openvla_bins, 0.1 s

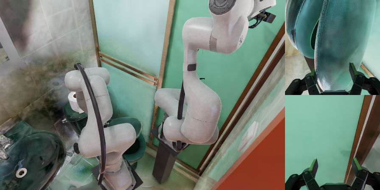R 428 -307 740, 67 -21 71, 68 55 -48, 87. L -202 353 1448, 54 11 83, -6 -98 17, 78. Camera 1137, 5 -69 -73

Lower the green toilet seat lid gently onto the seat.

128 128 128 128 128 128 255 131 136 133 132 130 134 230
